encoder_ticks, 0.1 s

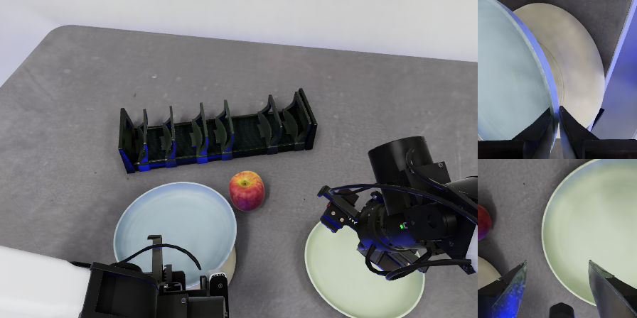R joints 25 69 49 -44 -4 50, 255 -178 113, 35 23 -91, -37 -85 -36, 52. L joints -79 88 53 -53 -36 -1, 146 71 79, 55 10 -83, -81 -18 -56, 5. Camera -27 -59 615, 62 10 -78, 16 -99 0
2327,2835,2611,1543,2003,2616,52,1154,3055,2652,1439,1642,2040,5

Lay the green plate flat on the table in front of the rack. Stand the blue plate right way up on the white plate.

2327,2835,2611,1543,2003,2616,53,1136,3062,2646,1426,1627,2031,0
